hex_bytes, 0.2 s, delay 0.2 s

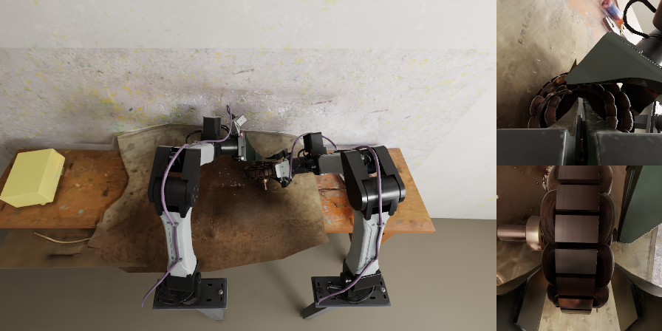R 63 787 532, -92 38 11, -19 -67 72, 66. L 20 742 550, 91 32 25, 41 -71 -57, 0. Camera 834, -2 82 57, 100 2 0

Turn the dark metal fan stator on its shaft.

8008008008008008003DE8068007FD800800800FFF
